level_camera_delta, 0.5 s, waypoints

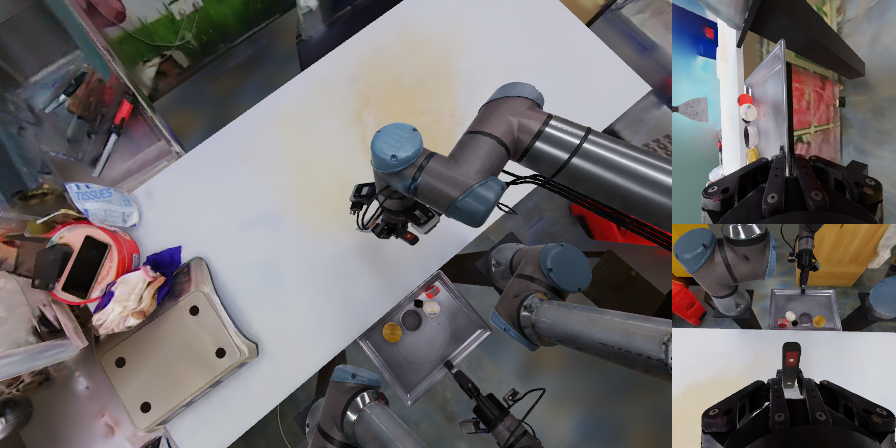R 152 686 97, 21 94 -26, -77 -1 -64, 26. L 342 922 -285, -51 60 62, 37 80 -47, 7. Camera 904, 0 99 16, 100 0 0

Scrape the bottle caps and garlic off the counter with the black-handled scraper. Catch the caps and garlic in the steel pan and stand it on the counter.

R504515517510503506474 L503490493500500499493
